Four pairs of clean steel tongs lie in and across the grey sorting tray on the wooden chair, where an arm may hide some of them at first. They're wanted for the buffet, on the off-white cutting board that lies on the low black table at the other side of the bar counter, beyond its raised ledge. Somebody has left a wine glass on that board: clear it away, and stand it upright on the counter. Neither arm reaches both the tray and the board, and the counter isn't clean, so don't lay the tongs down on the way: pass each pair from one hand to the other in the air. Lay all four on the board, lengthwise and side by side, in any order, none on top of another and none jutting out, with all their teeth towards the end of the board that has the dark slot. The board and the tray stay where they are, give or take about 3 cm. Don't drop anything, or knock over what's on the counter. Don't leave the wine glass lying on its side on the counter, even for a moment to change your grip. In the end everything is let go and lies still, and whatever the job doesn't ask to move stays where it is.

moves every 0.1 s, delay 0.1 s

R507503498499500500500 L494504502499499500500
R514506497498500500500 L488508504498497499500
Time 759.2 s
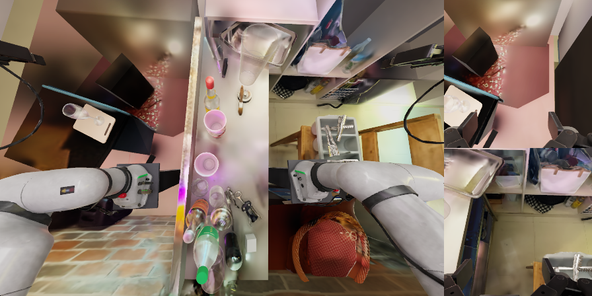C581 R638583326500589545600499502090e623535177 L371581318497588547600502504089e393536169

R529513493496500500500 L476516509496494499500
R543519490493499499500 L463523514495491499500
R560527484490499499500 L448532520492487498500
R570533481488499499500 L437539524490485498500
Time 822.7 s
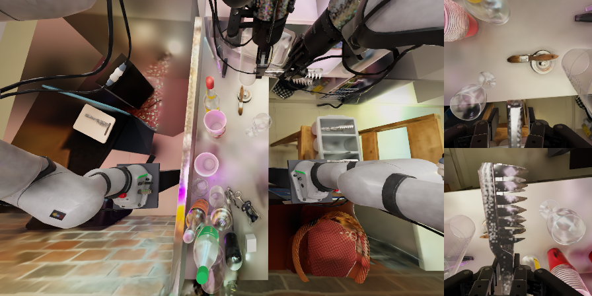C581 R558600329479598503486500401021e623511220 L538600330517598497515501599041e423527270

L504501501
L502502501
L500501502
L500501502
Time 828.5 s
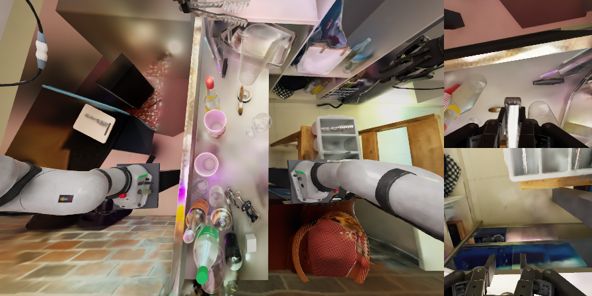C581 R653601331481598503491501400036e628511216 L476583371519598496521500598020e402520270

R571554462498494496500 L412509515500504501490
R568555457498494496500 L412514511500504501490
R565556454498494496500 L413517509500504501490
R562557450498494496500 L413520505500504501490
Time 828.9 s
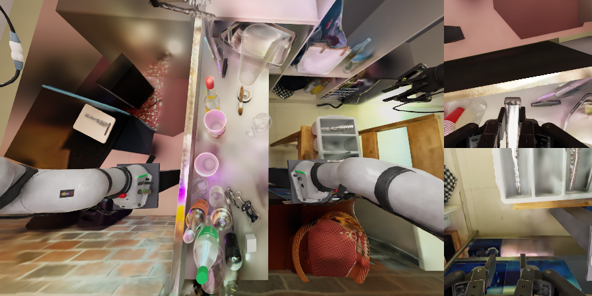C581 R672615320483599503493502400036e629511217 L450586380519598495524500597020e396519270

R559558447497494496500 L414523503501503501490
R556560445497494496500 L416526500501503501490
R554561444497494496500 L417528499502503500490
R552562443496493496500 L418530498502503500490
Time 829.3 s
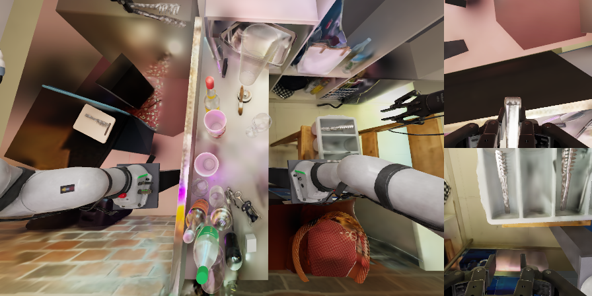C581 R690632303485599504495503400036e631511219 L421595384518598493527502596020e390519270

R551564441496493497500 L419532497502503500490
R549566440495493497500 L420534495502503500490
R547568438495494497500 L422537495502503500490
R541571439495494497500 L423539495502503500490
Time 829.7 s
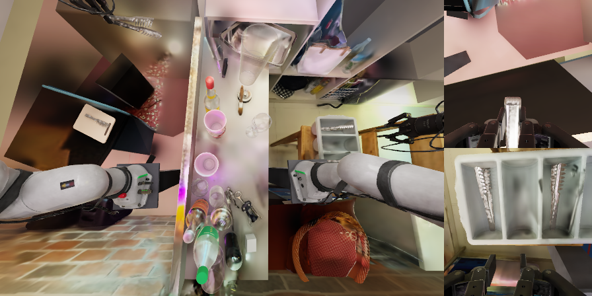C581 R703648288487599505497504400036e637510227 L396605384518598493529501596020e384519270

R536574439495494497500 L423542496502504500490
R530578438494494497500 L424543496501504500490
R525581436492494497500 L423544495501504500490e484510512
R520582440490493497500 L423544493501504501490e483511513
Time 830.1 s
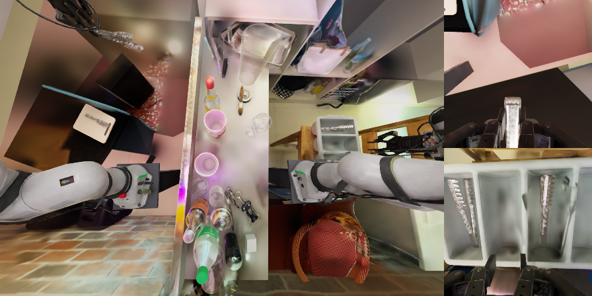C581 R711667273488599508498508400036e647512246 L372617382518598493532501595020e378521272

R516583447490493499500 L423544492502504501490
R512576463492494500500 L426544490502503501490
R509570475495495501500 L427544488501503500490
R508556485496495500500 L426544485501503500490
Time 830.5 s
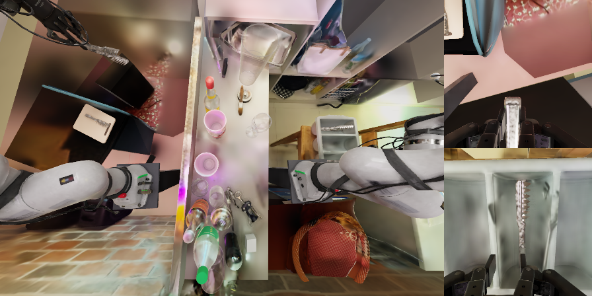C581 R713688260490599502500502400036e662522266 L348630379517598493534501594020e372525276

R506544490497495500500 L425544484501504500490
R506528493498495500500 L424544483501504500490
R505517494499496500500 L424543483501504500490
R505510494499496499500 L424543482501504500490
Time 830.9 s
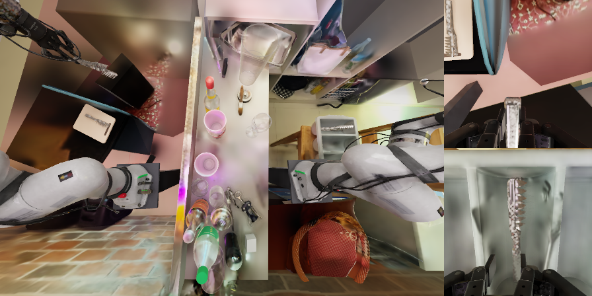C581 R713699259489599501501501400036e672531271 L326644373518598492536501593020e364530279

R505507494499496499500 L424544481502504501490
R503506493499496499500 L425544479501504501490
R503506493499496500500 L426545476501504501490
R502506493498497500500 L426544475501504501490
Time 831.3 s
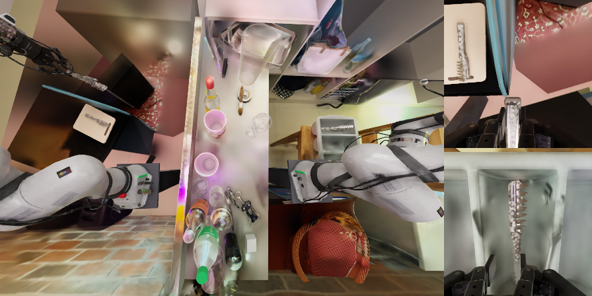C581 R714699259490599501502501400036e673532271 L305657365518598492538500593020e354538282

R502506494 L425545474501505501490
R501505496 L425546474501505501490
R501503498 L425547475501505501490
L431556478500504502490
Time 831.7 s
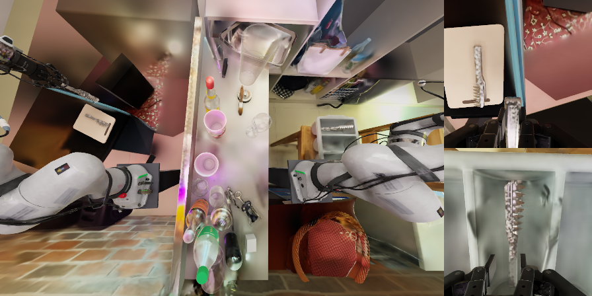C581 R714701257490599499504500400036e674533271 L284670355519598492540500592020e344548283

L437564481500504502490
R500498501 L451573488500504502490
R499498501 L463579493500504502490
R499498500 L476574499500503502490
